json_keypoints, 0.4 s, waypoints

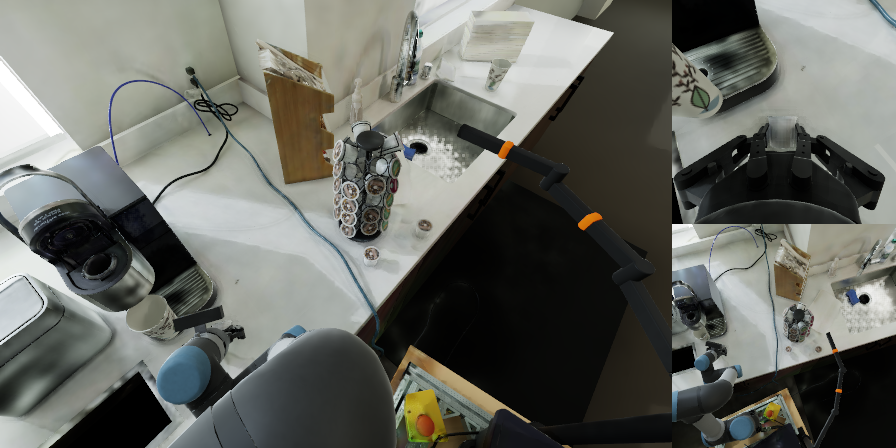R 507 -18 35, 40 -30 -87, -60 -80 0, 36. Camera 151 1 817, 33 -47 -82, -81 -58 0
{"arm": {"points": [459.8, 18.4, 138.5, 524.4, 4.7, 34.5, 490.3, -40.3, 34.5]}}

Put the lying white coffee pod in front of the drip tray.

{"arm": {"points": [459.3, 18.5, 138.0, 533.3, 17.5, 33.7, 479.9, -52.9, 33.9]}}
